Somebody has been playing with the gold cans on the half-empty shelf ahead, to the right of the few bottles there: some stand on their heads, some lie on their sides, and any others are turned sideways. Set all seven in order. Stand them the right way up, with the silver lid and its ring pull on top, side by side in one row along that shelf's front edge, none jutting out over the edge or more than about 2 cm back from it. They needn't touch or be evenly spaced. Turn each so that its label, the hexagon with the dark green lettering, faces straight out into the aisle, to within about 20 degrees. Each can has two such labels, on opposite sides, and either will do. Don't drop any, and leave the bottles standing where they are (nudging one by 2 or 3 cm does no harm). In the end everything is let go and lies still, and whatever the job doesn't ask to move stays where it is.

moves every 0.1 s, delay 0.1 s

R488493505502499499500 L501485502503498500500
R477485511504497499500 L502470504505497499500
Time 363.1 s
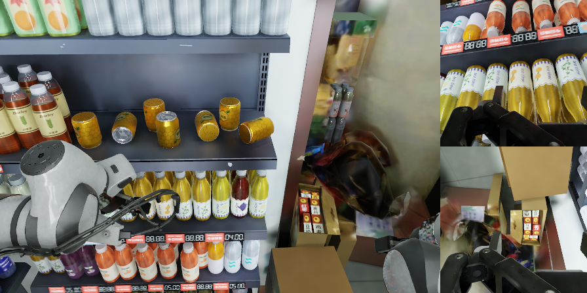C534 R605644350511587547402503519088e561599206 L442643382511587547402502519089e428599232

R466478516506496498500 L503456506508495499500
R469479514506497499500 L503459505507496498500
R468476515506497500500 L503456504508495498500
R467473516507497500500 L503455504509494498500
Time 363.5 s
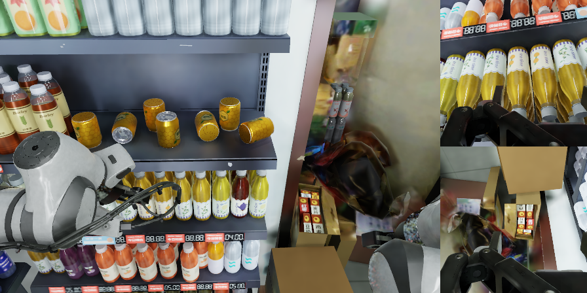C534 R598640353512586550401505515088e562600205 L442634384510584553401501517089e429600231

R463470518507497500500 L504450504510492498500
R469475515506498500500 L504459503508493498500
R462470519507498500500 L505449505511493498500
R454465523508497500500 L506438507515492497500
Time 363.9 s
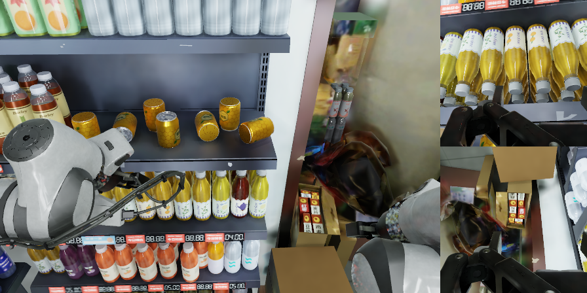C534 R589634357511582555401505512088e563601204 L443622385507579561401500511089e431601230

R445458529510497501500 L507425509518492497500
R440454532510497501500 L508418509518492497500
R439454534509498502500 L507416509517492498500
R440454536507498502500 L507416509516492499500
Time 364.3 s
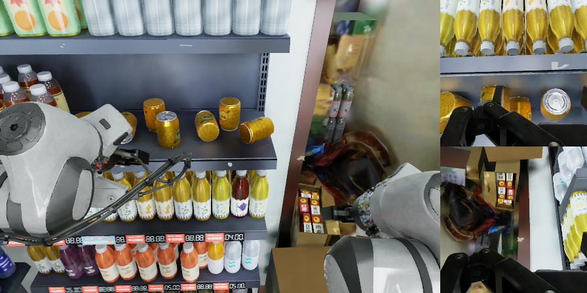C534 R573624363510576564401505510088e564600205 L444602388503568573400500505089e434602229

R446458535506498502500 L505440508511494499500
R451463533504497502500 L503464508506496499500
R456466531504497502500 L501484508502497499500
R468476523502497503500 L501493508
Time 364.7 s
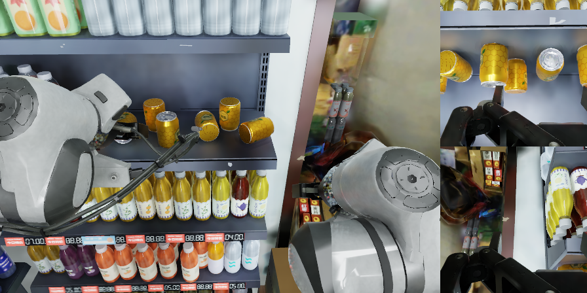C534 R558613370509572569400504508088e563595209 L446585388499560580400499500089e438601230

R468476522502497503500 L502495507
R466474522503497502500 L502494506
R460470524504497502500 L501494504
R467476520503498502500 L501496503
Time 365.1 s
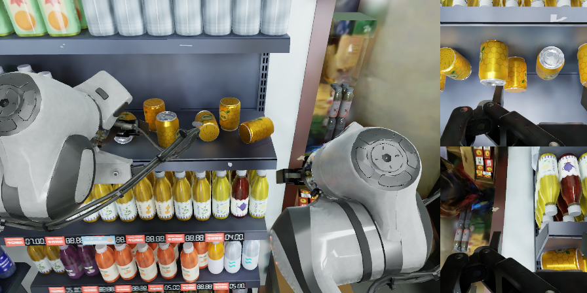C534 R551607374507570571400504506088e562592214 L446585389499559580400500499089e438600230

R467476521503498502500 L500497501
R467475522503498502500
R463471525504498502500
R471476521503499502500
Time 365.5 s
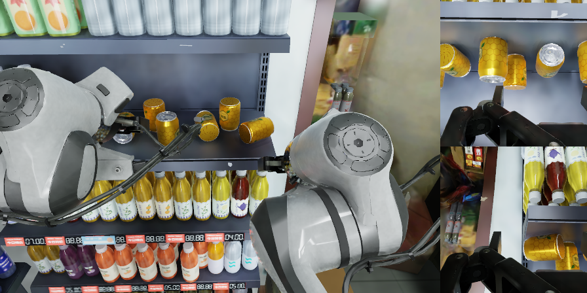C534 R540601378504567574400503502088e561589218 L446583390499559581400500498089e439599231

R471475522504499502500
R470474524505499501500
R467472525505499501500
R473476522504500501500
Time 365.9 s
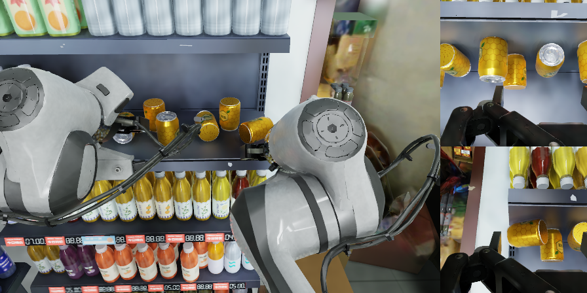C534 R531596382501565576400502500088e560586222 L446583390499559581400500498089e439599231

R476477520504500501500
R480479519504500501500
R482480518504500500500
R484482516503501500500
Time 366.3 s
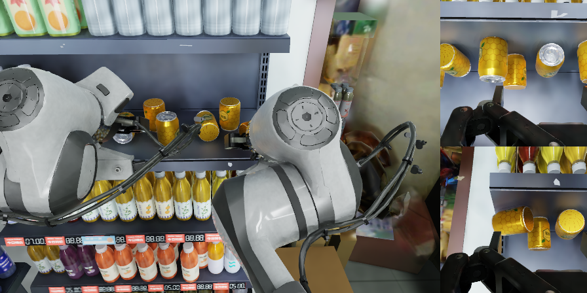C534 R522590386499562579400500498088e558584226 L446583390499559581400500498089e439599231

R487484514503501500500
R490485513
R492486512
R493487512
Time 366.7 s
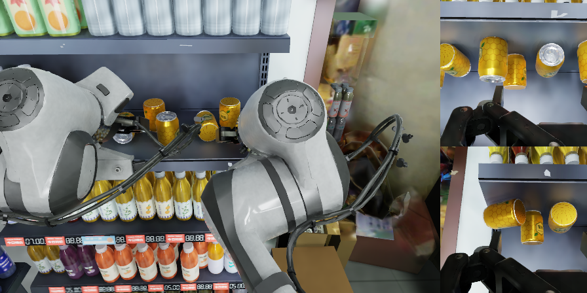C534 R518588388498561580400500498088e557583229 L446583390499559581400500498089e439599231

R493487511503501499500
R493487511
R495489510
R497490508
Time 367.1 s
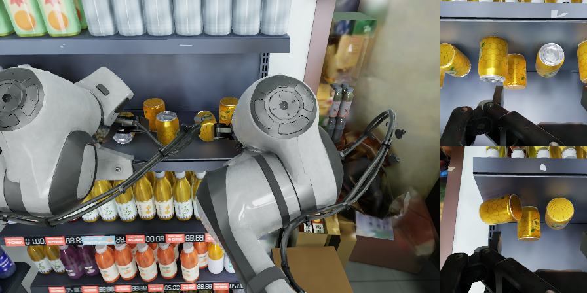C534 R516586389498560580400500497088e556582230 L446583390499559581400500498089e439599231

R499492508
R500492507 L500502500
R500492507 L500502500
R500492506
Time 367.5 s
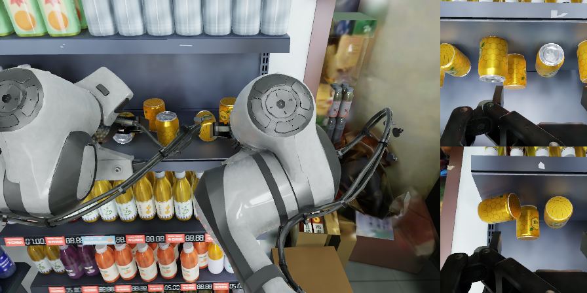C534 R515586389498559580400500497088e556582231 L446583390499559581400500498089e439599231

R500494506
R500496504
R500498502
hold
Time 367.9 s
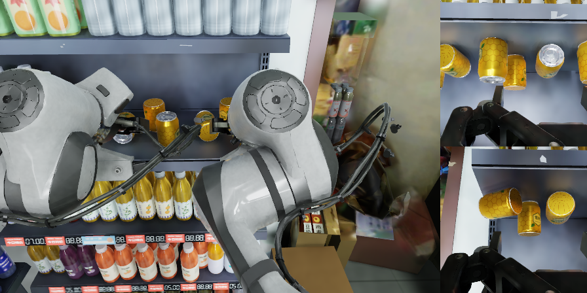C534 R515584391499558581400501499088e555582232 L446584390498559581400500498089e439599231

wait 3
L508505512
L516509523498499500500
L520510529
L525512538497499499500
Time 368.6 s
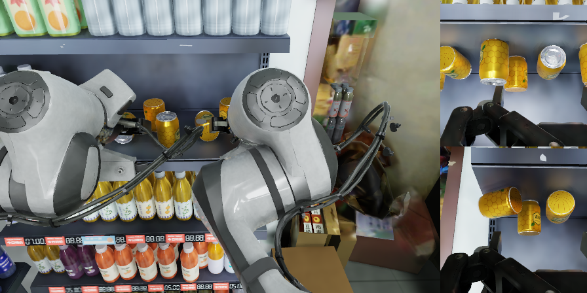C534 R515584391499558581400500499088e555582232 L447585391498560580400500498089e439598232

L527512544497498499500
L524509542497498499500
L525507544497498499500
L524505543498497499500
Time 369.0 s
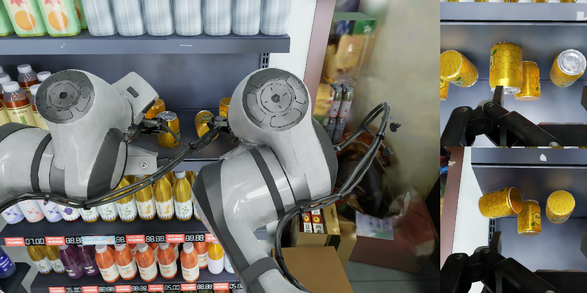C534 R515584391499558581400500499088e555582232 L454591400498562578400499498089e441592239

L523504541498497499500
L516501532
L514500529
L511498526500497499500
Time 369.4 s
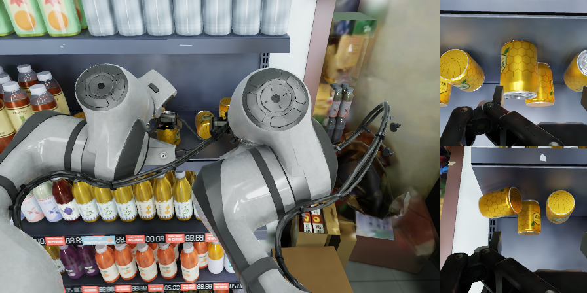C534 R515584391499558581400500499088e555582232 L460594409497564577400500497089e444586247

L511498524501496499500
L510499522501496500500
L509499520501497500500
L507498519501497500500
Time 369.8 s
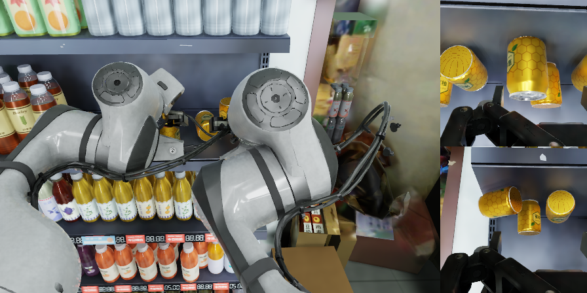C534 R515583391499558581400501499088e555582232 L463595414496565576400500495089e445584251

L506497518501497500500
L505497518501497500500
L505497517501497500500
L504497515
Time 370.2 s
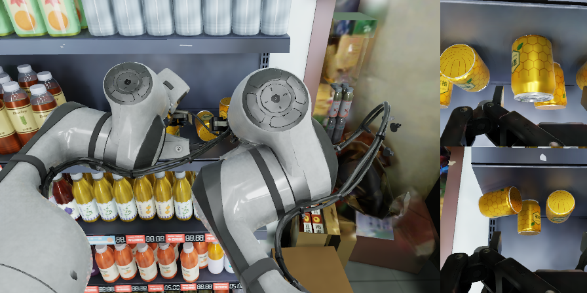C534 R515583391499558581400501499088e555582232 L465596416495565576400500493089e447582253

L503496513
L502495511
L501495510
L500495510
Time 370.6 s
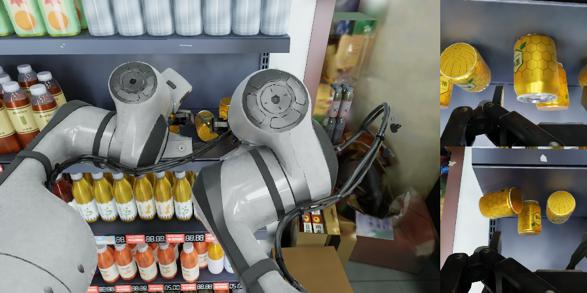C534 R515584391499558581400501499088e555582232 L465597417495565576400501493089e447582254

L500495510
L500496509
L501497507
L501499504
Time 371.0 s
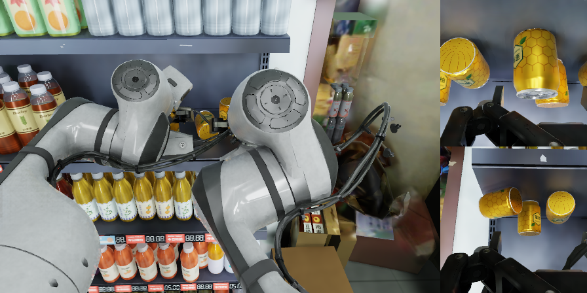C534 R515584391499558581400501499088e555582232 L465595419494564577400500492089e448581256

hold
hold
L499500498
L499500498
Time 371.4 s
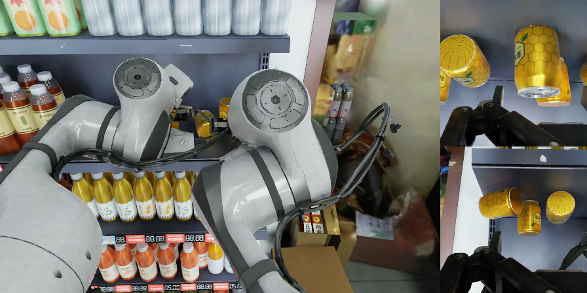C534 R515584391499558581400501499088e555582232 L465595420494564577400500491089e448581257

L499500498
L499500498
L499500498
L499500498
L499500498
L499500498
L499500498
L499501498
L499502498
L499502499
L499502499
L499502499
hold
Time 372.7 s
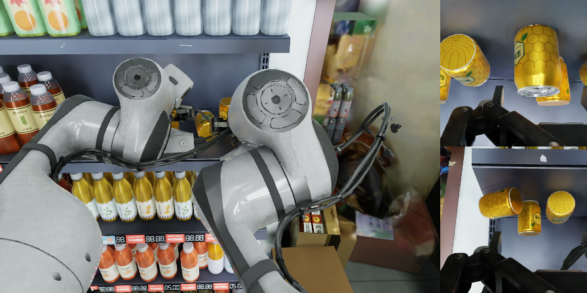C534 R515584391499558581400501499088e555582232 L465595420494564577400500491089e448581257

hold
hold
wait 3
L500510511
L498519522
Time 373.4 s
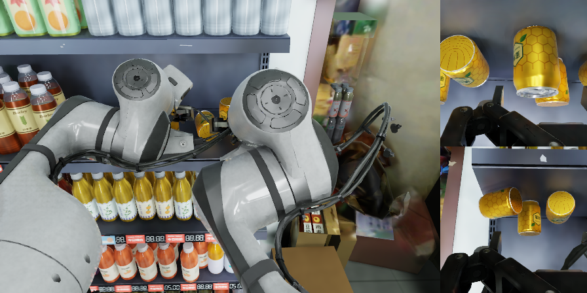C534 R515584391499558581400501499088e555582232 L465595420493564577400500491089e448581257

L498523528
L498525533
L500523533
L502517527
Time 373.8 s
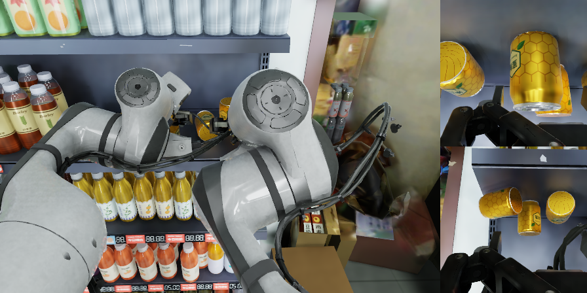C534 R515584391499558581400501499088e555582232 L463602425494564576400500491089e448579261

L504511521
L504506516
L504502512
L504500510
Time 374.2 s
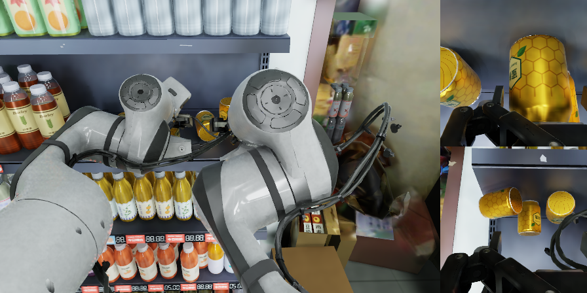C534 R515584391499558581400501499088e555582232 L463606430494565576400500492089e448577265

L503499508
L503498508
L503498508
L503498508
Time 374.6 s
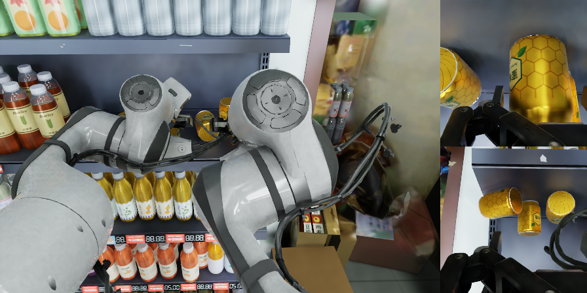C534 R515584391499558581400501499088e555582232 L463606430494565576400500492089e449577266

L503499507500499500460
L503499506500500500460
L502499505500500500460
L501499503500500500460
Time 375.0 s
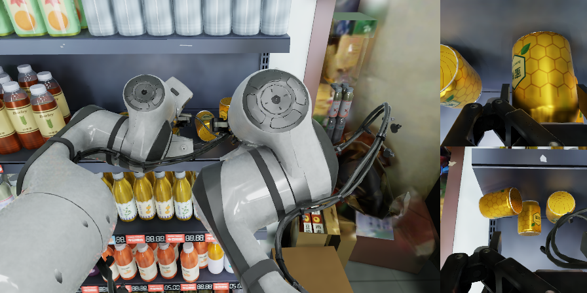C534 R515584391499558581400501499088e555582232 L464606432493564576400500491072e449577267

L500495499500500500460
L500491495500500500460
L500486491500500500460
L500480488
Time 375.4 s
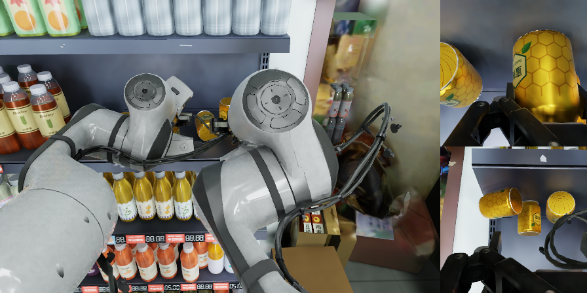C534 R515584391499558581400501499088e555582232 L464606433494564576400500492066e449576268

L500482488
L500485488
L499490489
L499493490
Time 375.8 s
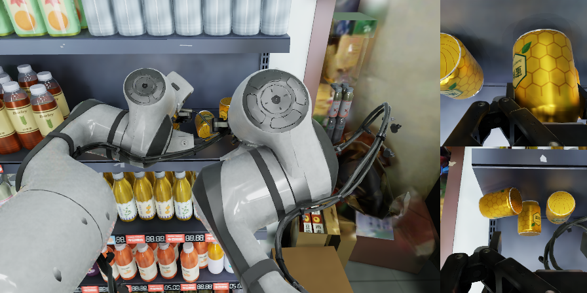C534 R515584391499558581400501499088e555582232 L464603432493564577400500491066e449577267

L499494490
L500494491
L500495493
L501497496
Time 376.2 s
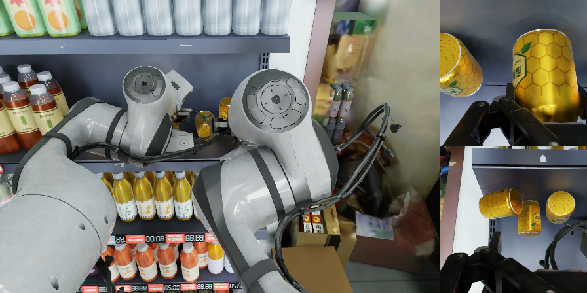C534 R515584391499558581400501499088e555582232 L464602430492564577400499491066e449577266

L502500498
L502502500
L501503501
L501503502
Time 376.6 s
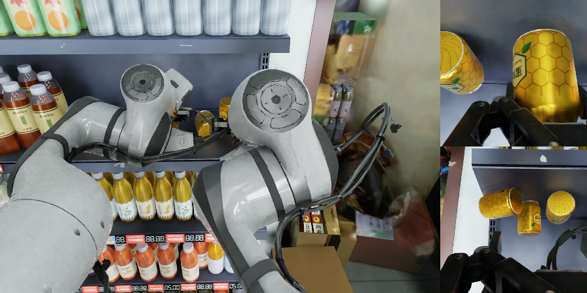C534 R515584391499558581400501499088e555582232 L464601429493564577400500491066e449577265

L500503502
L500503502
L500502502
L500501502
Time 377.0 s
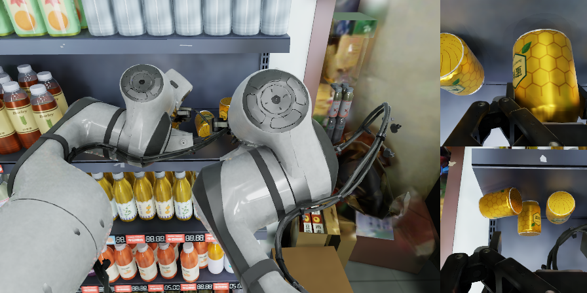C534 R515584391499558581400501499088e555582232 L464601429493564576400500491066e449577265

L501500501
hold
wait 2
L502499500498508500490
L503498499496515499490
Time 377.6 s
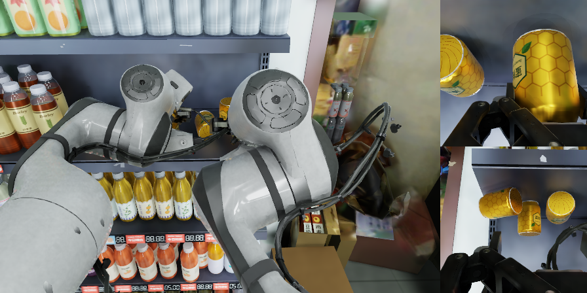C534 R515584391499558581400501499088e555582232 L464601429494565576400500492066e448577265

L503498498494522499490
L503499498492524500490
L505499497492526501490
L507497497493526501490
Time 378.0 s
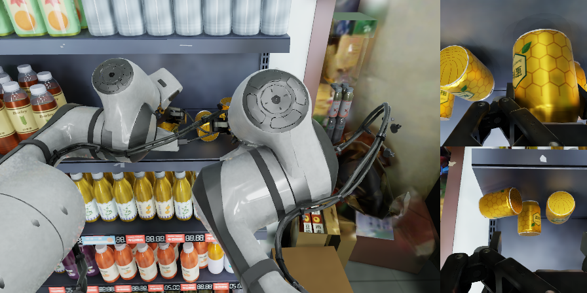C534 R515584391499558581400501499088e555582232 L464602428510568572401501512066e440576266

L509496496495527501490
L509495495496527500490
L508495493497528500490
L508495492498528500490
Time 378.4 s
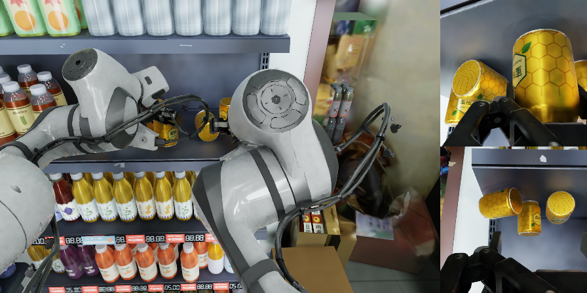C534 R515584391499558581400500499088e555582232 L465602427526571565406502535066e432576269

L507496491500528500490
L508496491501528499490
L508496489502528498490
L507496488502527498490
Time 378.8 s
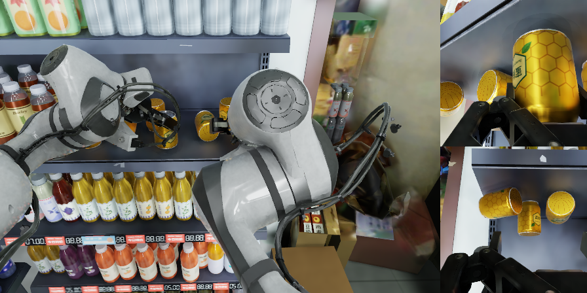C534 R515584391499558581400500499088e555582232 L467602424545571554422503562066e424576272

L507496487503527498490
L506495485503527497490
L507496483504527496490
L507496482504527496490
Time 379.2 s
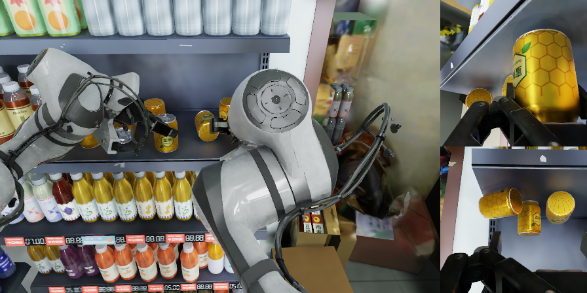C534 R515584391499558581400500499088e555582232 L468603421558569543439502579066e419577275

L511497486503522497490
L514496491502516497490
L515496495501511498490
L514496497500508499490
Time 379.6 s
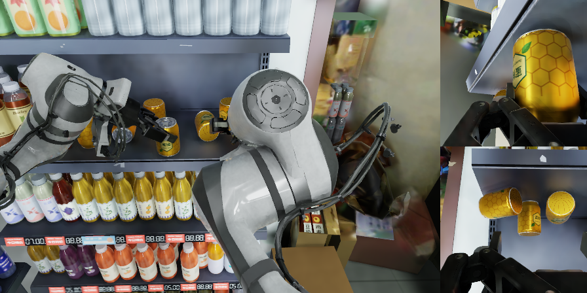C534 R515584391499558581400500499088e555582232 L470604417570564531460500592066e415577278

L511498498500505500490
L509500499499503500490
L507501499
L506501500
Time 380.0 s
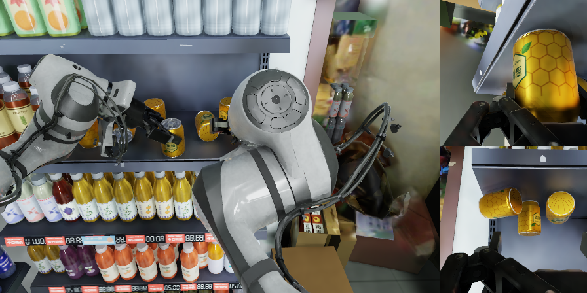C534 R515584391499558581400500499088e555582232 L473606417571564528464499593066e415577280

L505500499
L503498499
L502498499
L502498499
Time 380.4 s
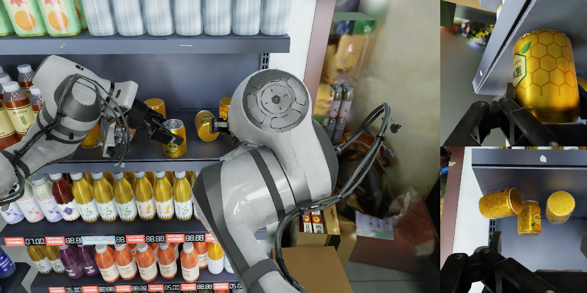C534 R515584391499558581400500499088e555582232 L474606417572564528465499594066e415577281

L502498499
L502498499
L502498499
L502498499
L501498499
L500498499
L500498499
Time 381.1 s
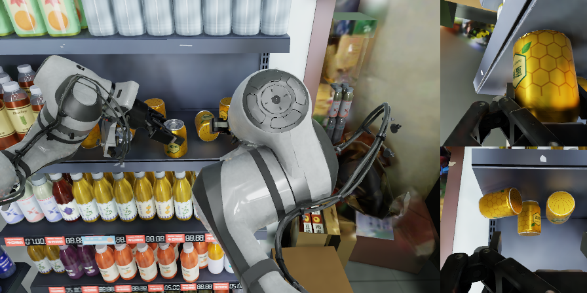C534 R515584391499558581400500499088e555582232 L474606417572564527465499594066e415577281

hold
hold
hold
hold
hold
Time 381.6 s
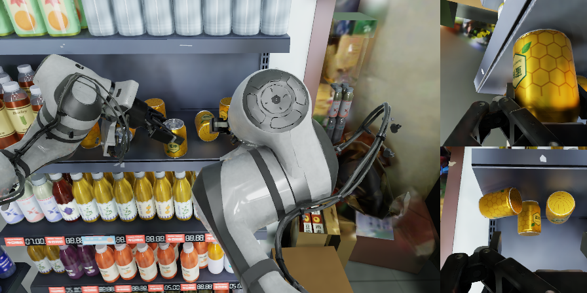C534 R515584391499558581400500499088e555582232 L474606417572564527465500594066e415577281

hold
hold
R511501491500493501500 L499500500500500500514
R521502481501487501500 L499500500500500500509
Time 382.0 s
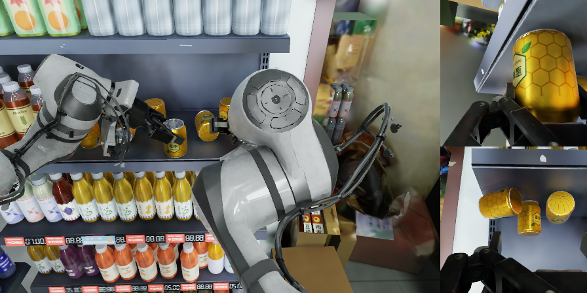C534 R515584391499558581400500498088e556582232 L474606417572564527465500594066e415577281

R524503479501486500500 L499500500500500500509
R531506474503483500500 L491494497
R534507470504481500500 L483490493
R529508473504484500500 L482491493
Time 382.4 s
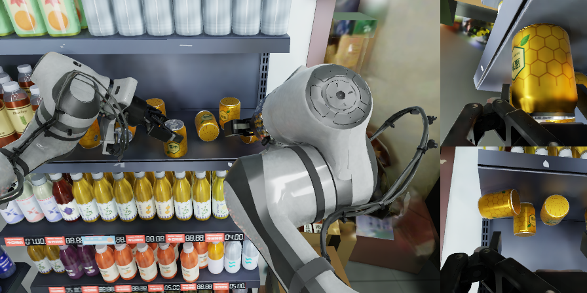C534 R522583387486559579401499483088e565582228 L474603417572564527465500594076e415577281

R532508470504484500500 L481488492500498502500
R532508468504484499500 L482487492500495503500
R532507467504484500500 L483487491500494504500
R524507474503489500500 L492487493500488507500
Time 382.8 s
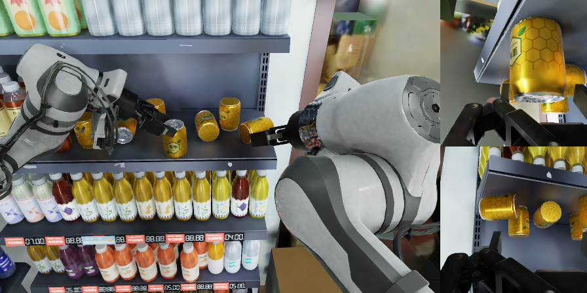C534 R532583381473558577406499467088e577584223 L470598416573562529463501593076e415577279

R513508480502493500500 L502488495500482509500
R504508486501497499500 L511491499501477511500
R500508491 L516493503502474511500
R500507493 L517499505503473511500
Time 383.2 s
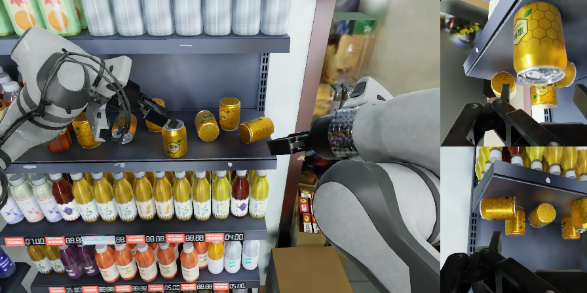C534 R537583377467556576408499461088e584587219 L471591415564567538449500586076e417577275

R500506494 L516503507503472511500
R500504494 L514507509504472511500
R500502495 L514508510504472511500
R500501497 L513511511505472511513
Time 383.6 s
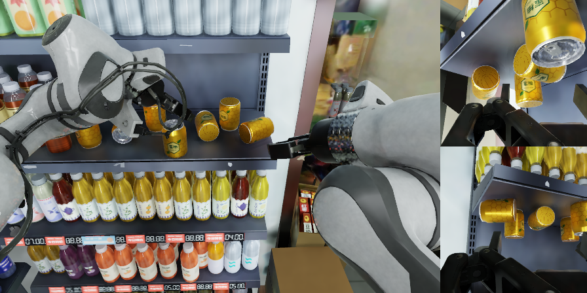C534 R537585376467557575408499460088e584588219 L478589417548571551431495572076e424576271

L513512513505472511513
L513515515504472511510
R501499502 L512517516504472510500
R501499502 L512518518504473509500
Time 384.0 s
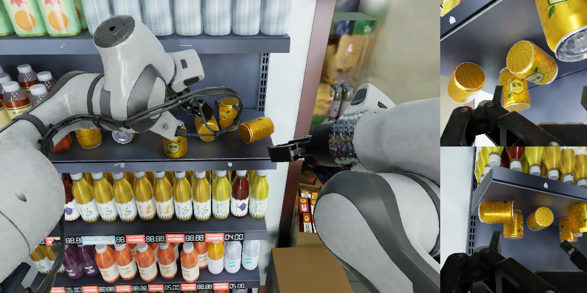C534 R537585375467556576408500460088e584589217 L485590419523574563413486548089e434576269

R501499502 L512517519504473508500
R501499502 L512517520503473508500
R501499502 L512517520502473508500
R501499502 L510517518500474507500
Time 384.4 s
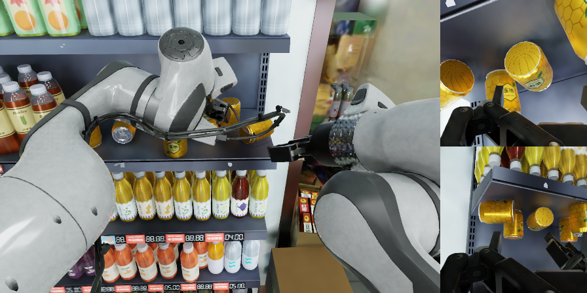C534 R537585375467556576408500460088e584589217 L491594422501574568405480523089e444575272

R501499502 L508515517500477506500
R501499502 L505513516500481505500
R501499502 L501509514500487505500
R501499502 L500508513500489504500
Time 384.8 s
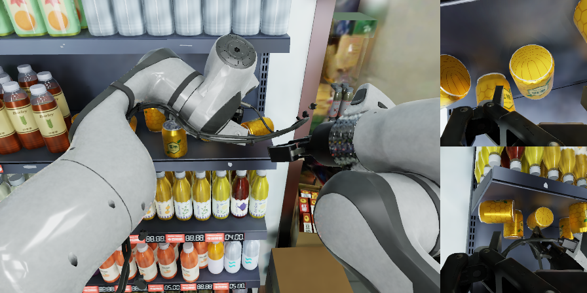C534 R537585375467556576408500460088e584589217 L495598425484574565403477501089e450574278

R501499502 L500508511499490504500
R500499502 L501509510499490505500
R500499502 L503510510499490505500
L504510511500490505500
